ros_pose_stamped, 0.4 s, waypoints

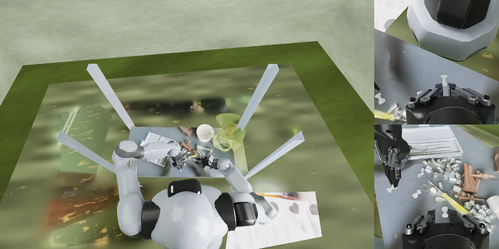R 396 -92 48, 39 61 -68, 84 -54 0, 26. L 341 42 40, -23 -8 -97, -33 94 0, 11. Camera -5 -11 1400, 49 -3 -87, -9 -100 -2
right_pose: {position: {x: 0.3958, y: -0.0921, z: 0.0477}, orientation: {x: -0.804, y: -0.441, z: -0.349, w: 0.191}}
right_gripper: {position: 0.0257}
left_pose: {position: {x: 0.3412, y: 0.0423, z: 0.0399}, orientation: {x: 0.169, y: -0.978, z: 0.020, w: 0.123}}
left_gripper: {position: 0.0105}

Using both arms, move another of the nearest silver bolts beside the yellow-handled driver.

right_pose: {position: {x: 0.3729, y: -0.0648, z: 0.0687}, orientation: {x: -0.791, y: -0.465, z: -0.342, w: 0.201}}
right_gripper: {position: 0.0272}
left_pose: {position: {x: 0.3528, y: 0.0304, z: 0.0603}, orientation: {x: 0.316, y: -0.940, z: 0.041, w: 0.121}}
left_gripper: {position: 0.0000}
